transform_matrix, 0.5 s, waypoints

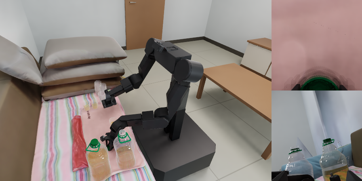R 527 -138 214, 32 77 54, 94 -21 -25, 60. L 596 103 19, 45 16 -88, 33 -95 -1, 37. Base. Camera 703 873 1018, -31 -77 -56, -93 37 0
right matrix: 0.081 0.943 0.323 0.527 -0.595 -0.214 0.775 -0.138 0.800 -0.255 0.543 0.214; gripper: 0.060
left matrix: 0.831 0.326 0.451 0.596 0.283 -0.945 0.161 0.103 0.479 -0.006 -0.878 0.019; gripper: 0.037
base: 0.000 0.000 0.000

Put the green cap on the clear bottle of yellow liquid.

right matrix: 0.103 0.938 0.331 0.531 -0.610 -0.204 0.766 -0.116 0.786 -0.281 0.551 0.222; gripper: 0.059
left matrix: 0.875 0.256 0.410 0.583 0.420 -0.822 -0.385 0.032 0.239 0.509 -0.827 0.138; gripper: 0.033
